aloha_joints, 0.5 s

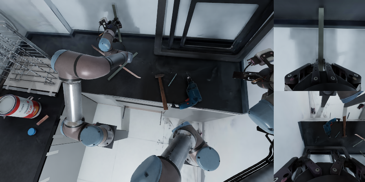R joints 45 -126 110 -95 -71 -40, 379 -385 429, 49 -2 -87, 1 100 -1, 87. L joints 82 -42 90 -215 -82 -1, 874 371 215, 98 0 -20, 0 100 0, 20. Camera 76 -4 967, 29 14 -95, 17 -98 -9
[1.432, -0.742, 1.564, -3.751, -1.430, -0.018, 0.23, 0.782, -2.197, 1.918, -1.667, -1.233, -0.706, 0.99]

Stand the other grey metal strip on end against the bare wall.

[1.427, -0.826, 1.689, -3.732, -1.446, -0.003, 0.51, 0.782, -2.197, 1.918, -1.667, -1.233, -0.706, 1.00]
